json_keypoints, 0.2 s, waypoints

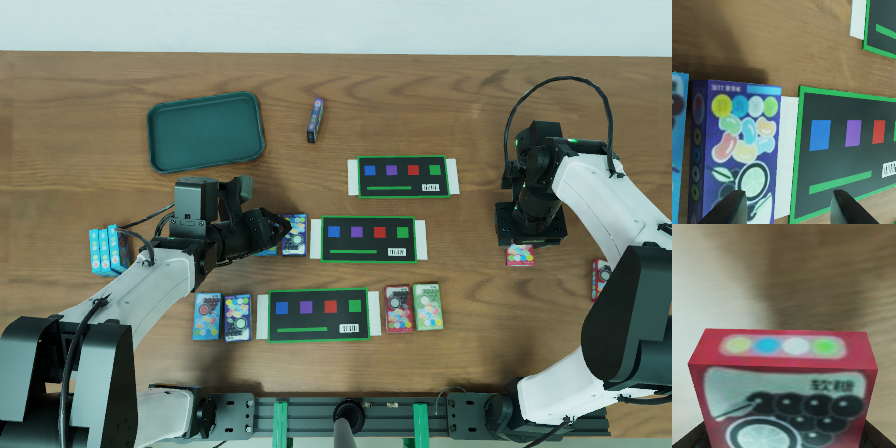R 287 -302 72, -15 -18 -97, -5 -98 19, 46. L 313 126 71, 39 -62 -68, 7 -72 69, 31. Camera 65 32 799, 33 -1 -94, 0 -100 1
{"right": {"points": [304.7, -281.3, 189.2, 288.5, -270.0, 66.3, 285.4, -335.0, 78.6]}, "left": {"points": [265.4, 200.6, 152.2, 314.4, 108.0, 88.3, 311.0, 144.5, 53.1]}}

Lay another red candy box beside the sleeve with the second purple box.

{"right": {"points": [317.1, -247.8, 176.1, 297.9, -226.9, 55.1, 294.7, -290.8, 61.7]}, "left": {"points": [257.7, 211.5, 187.1, 320.1, 112.6, 133.2, 308.6, 182.6, 72.4]}}
